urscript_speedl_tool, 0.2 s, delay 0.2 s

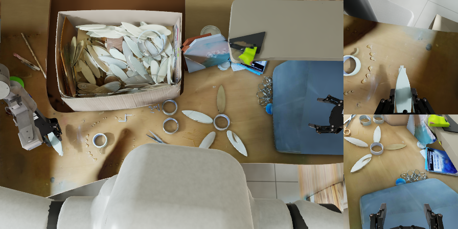R 416 869 227, -61 71 36, 34 -18 92, 69. L -367 971 168, 25 86 -45, -88 1 -47, 29. Camera 1021, 0 97 25, 100 0 0

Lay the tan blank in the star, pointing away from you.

speedl(in_tool([0.000, 0.000, 0.000, 0.00, 0.00, 0.00]), a=5) # right
rq_move(0) # right
speedl(in_tool([0.019, -0.056, 0.011, 0.04, 0.01, -0.03]), a=5) # left
rq_move(255) # left
